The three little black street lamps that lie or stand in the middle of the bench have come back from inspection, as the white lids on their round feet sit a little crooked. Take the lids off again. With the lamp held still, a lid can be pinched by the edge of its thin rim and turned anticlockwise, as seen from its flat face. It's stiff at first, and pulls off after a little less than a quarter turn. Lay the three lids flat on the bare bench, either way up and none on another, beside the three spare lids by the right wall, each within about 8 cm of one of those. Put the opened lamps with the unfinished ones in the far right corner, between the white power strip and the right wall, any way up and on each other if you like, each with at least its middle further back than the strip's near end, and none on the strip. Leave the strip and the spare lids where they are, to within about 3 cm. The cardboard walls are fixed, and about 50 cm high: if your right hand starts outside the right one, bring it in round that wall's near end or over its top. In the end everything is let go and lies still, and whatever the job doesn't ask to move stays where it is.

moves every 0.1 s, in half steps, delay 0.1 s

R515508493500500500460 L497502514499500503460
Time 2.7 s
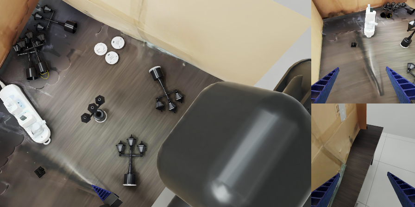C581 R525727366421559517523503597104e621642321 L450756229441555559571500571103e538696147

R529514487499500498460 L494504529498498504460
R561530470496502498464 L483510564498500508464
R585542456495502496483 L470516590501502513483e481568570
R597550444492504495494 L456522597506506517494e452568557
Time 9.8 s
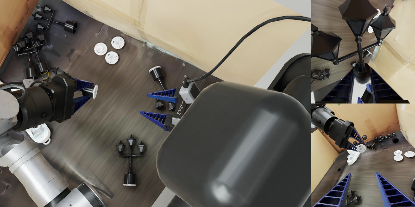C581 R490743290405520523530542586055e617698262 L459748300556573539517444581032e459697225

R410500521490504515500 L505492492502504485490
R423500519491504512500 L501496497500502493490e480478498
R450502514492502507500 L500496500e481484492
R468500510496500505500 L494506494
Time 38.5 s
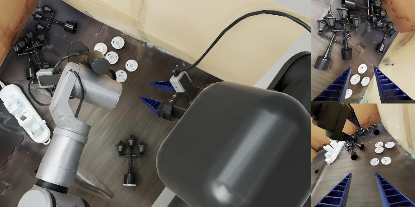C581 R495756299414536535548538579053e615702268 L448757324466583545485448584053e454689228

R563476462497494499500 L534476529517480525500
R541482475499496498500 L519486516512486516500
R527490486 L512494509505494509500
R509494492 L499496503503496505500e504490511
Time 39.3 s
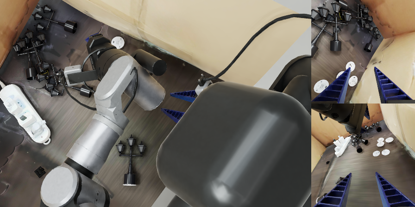C581 R506751292412537531545539580053e624687257 L454752329447570548483436575053e463690236

hold
L502502499e501500502
L505504497497502499500e503502501
L510506497496504500500e503506498
L516510492495506499500e504510495
L522514489492510498500e504514491
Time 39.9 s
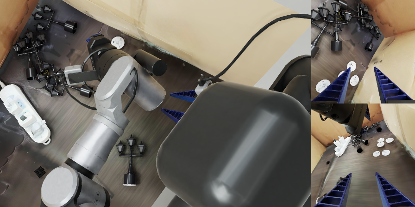C581 R506751292412537531545539580053e624687257 L456753329448571547485438577053e463691235

L524516486490512499500e505516490
L527518483489512497500e504520488
L534518482489514497500e508522486
L536518478488516496500e506524482
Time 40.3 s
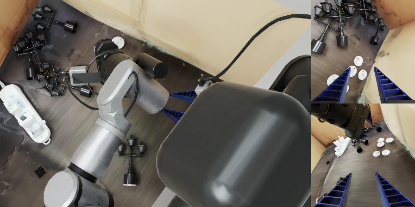C581 R506751292412537531545539580053e624687257 L460756326453575546493444583053e464694233

L538520477488520496500e508526481
L539518476488520496500e508528479
L537518473486522497500e512530477
L540516474488524496500e513530476
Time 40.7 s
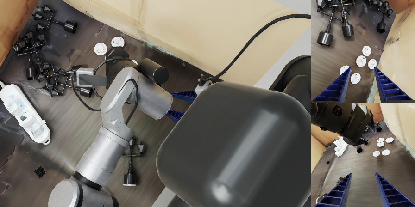C581 R506751292412537531545539580053e624687257 L468760321462580545505453588053e465700229

L539514472488524496500e515530475
L538512470489526497500e517530474
L538510470491526496500e517532471
L536508467491528496500e521532469
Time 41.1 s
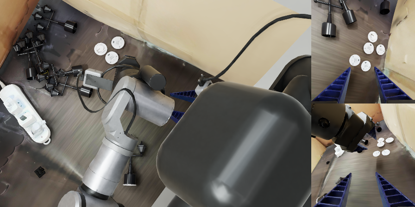C581 R506751292412537531545539580053e624687257 L476763315472585545523461589053e468706223

L531506467492528498500e523532468
L530506468493528497500e524530467
L526504466493528497500e526530466
L522502463493528497500e528528465
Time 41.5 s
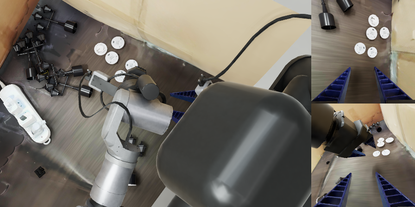C581 R506751292412537531545539580053e624687257 L482764308483588544543466584053e473712217

L521500462496528498500e529526464
L517502459497528499500e530526461
L512502458498528501500e533524462
L505502457498526501500e534522463
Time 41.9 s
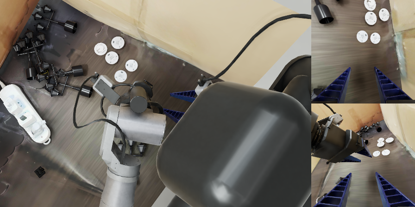C581 R506751292412537531545539580053e624687257 L486765300493589544561469573053e479718209

L504500456498526501500e534520463
L503500454499526503500e537518464
L499502452499526503500e538516463
L495504449498524504500e538512463
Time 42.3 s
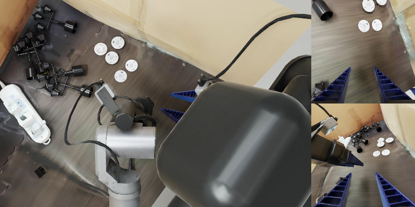C581 R506751292412537531545539580053e624687257 L486765290500590544577472557053e486722200

L495502449499524505500e537510464
L496502446500524504500e538508463
L494504443500522504500e538506463
L494506443499520505500e538504466
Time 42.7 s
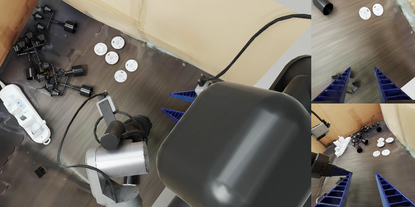C581 R506751292412537531545539580053e624687257 L485766279504590543588476541053e493724193

L494504443497520507500e537502468
L494504443497520507500e537500468
L494504443499520505500e537498468
L494506443497518507500e535498469
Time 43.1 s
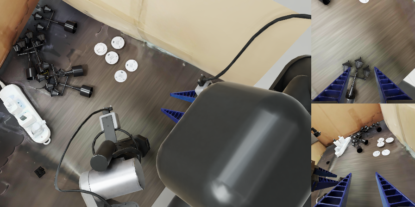C581 R506751292412537531545539580053e624687257 L483767267506591541595482525053e501724186

L495504445497516507500e535496472
L496504446497516507500e533494473
L496504446497516507500e532494476
L498502450496514505500e529494478
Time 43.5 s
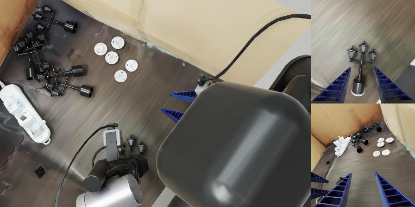C581 R506751292412537531545539580053e624687257 L482767256507592538599488511053e507723180

L498502454496512505500e526494482
L499502459498512504500e525494483
L500502461497510502500e521494485
L501500467497508502500e518494487
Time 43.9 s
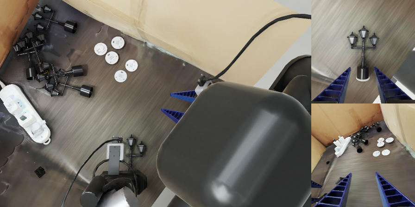C581 R506751292412537531545539580053e624687257 L482768247507593535600492501053e512722176

L502500473498508504500e516494488
L503500477497506502500e514496492
L501500483e509496495
L499500491500502500500e507498496
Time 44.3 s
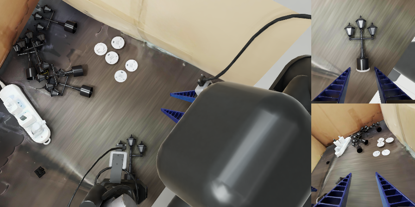C581 R506751292412537531545539580053e624687257 L482768242507594533600494496053e515721175

L500500496e505498497
hold
hold
hold
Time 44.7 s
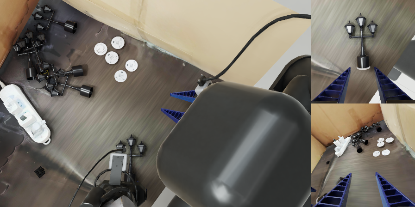C581 R506751292412537531545539580053e624687257 L482768241508594533600494495053e515721174

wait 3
L500514507499498503500e496498493
L500544519496496509500e483496475
L505570520494496513500e471494464
L513560513496500509500e474494469
L509528504e489496486
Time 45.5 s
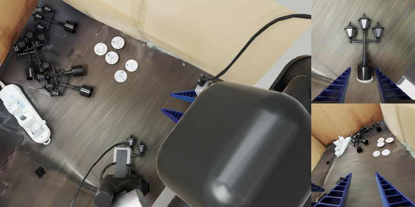C581 R506751292412537531545539580053e624687257 L482777244500595532600500498053e512720170

L500508500
hold
hold
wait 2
L499500498499502503460
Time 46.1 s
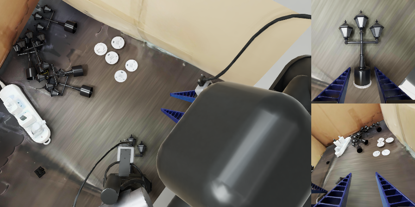C581 R506751292412537531545539580053e624687257 L483779245500595531600501498053e511720168

L499500498501502502460
L500500500500500500462
L502500499500500500468
L502500499500500500468
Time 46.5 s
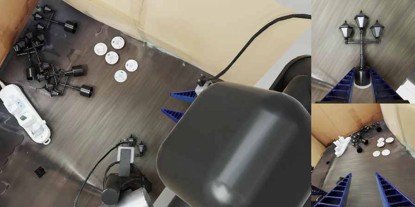C581 R506751292412537531545539580053e624688257 L482779245499595531600502497033e511720168

L502500499500500500468
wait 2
R489500504501498502500 L498482504499498498490
R476502507 L495466508499496498490
R448504515504498507500 L476446542505482497490e454516537
R424504518504498511500 L463436567508468493490e439520565
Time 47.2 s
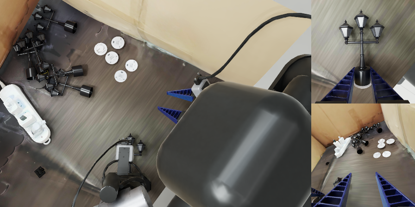C581 R503751293412535531544539581053e622692260 L482775246500595531600500502033e509721172

R411506523506498513500 L446440589510464494490
R404506523506498513500 L447452598510460489490
R400508523501498513500 L444466597509456488490e451502593
R397508520498498515500 L444470597511456487490e441494580
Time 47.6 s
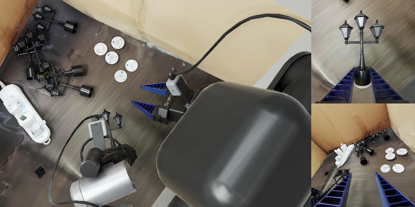C581 R484753298408526531539540583053e611706266 L472764264496593536595492530033e500724190

R431504497478504518500 L443474595511458487490
R474502492480504510500e477512488 L470484558507476491490e454488537
R498504497494500501500e498502501 L493496516e461494498
R490502487479502508500 L477492539503480493490
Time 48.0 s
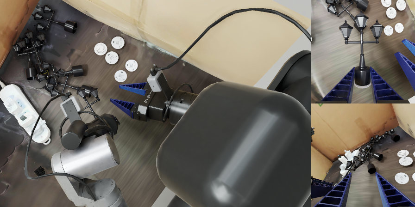C581 R473753298407520530536551578053e601713266 L463759279494591541584483551033e489722202

R494480487465508516500 L462478584507456484490
R506462499466512518500 L459470599509448480490e446468570
R506464510482508513500 L475474583506446480490e446466554
R499474514495504510500 L488474570504444479490
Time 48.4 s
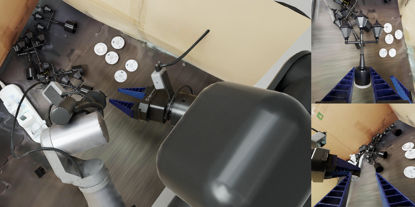C581 R472749297406517530533569564053e601712263 L457755295492590543560471574033e482718212

R497486511499502505500 L509480546500454481490
R500498504 L521484527498462485490e478480525
L521492511497476490490e478486511
L511494503496488498490
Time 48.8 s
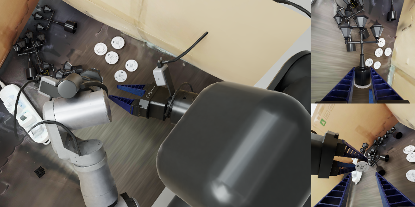C581 R472747298406515531532571563053e601712262 L458751303490591540528464589033e477713219

L506498499
hold
Le491498496
Le490498495
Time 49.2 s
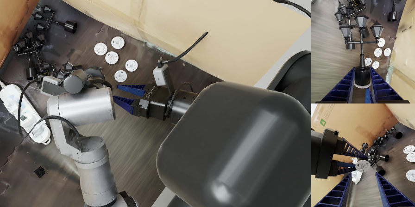C581 R472747298406515531532571563053e601712262 L460751303489592538524465591033e476712220

hold
hold
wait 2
R488500503
R478502506
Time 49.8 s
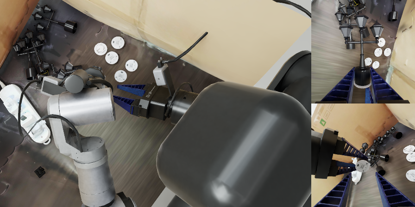C581 R472747298406515531532571563053e600712262 L460751303489592538524465591033e475712220

R469504507
R465506507
R473504505
R482504501
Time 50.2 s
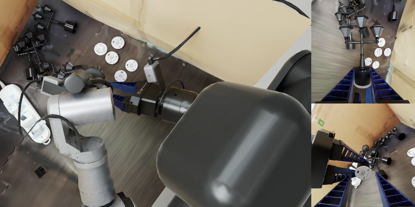C581 R466747300406514532532571563053e596715265 L460751303489592538524465591033e475712220

R491504501
R496502498
R499504498
hold
